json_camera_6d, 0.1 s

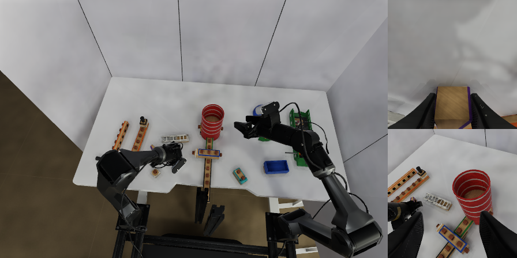R 170 -24 798, -63 -26 73, 77 -35 54, 54. L -157 119 1049, -38 16 91, -64 66 -38, 31. Camera 993, 1 -49 -87
{"right": {"position": [0.170, -0.024, 0.798], "rotation": [-0.121, -0.899, -0.421, 0.765, -0.355, 0.537], "gripper": 0.054}, "left": {"position": [-0.157, 0.119, 1.049], "rotation": [0.665, 0.731, 0.156, -0.640, 0.665, -0.385], "gripper": 0.031}}

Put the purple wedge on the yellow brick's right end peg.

{"right": {"position": [0.170, -0.024, 0.798], "rotation": [-0.121, -0.899, -0.421, 0.765, -0.355, 0.537], "gripper": 0.056}, "left": {"position": [-0.149, 0.106, 1.020], "rotation": [0.741, 0.656, 0.142, -0.573, 0.728, -0.376], "gripper": 0.000}}
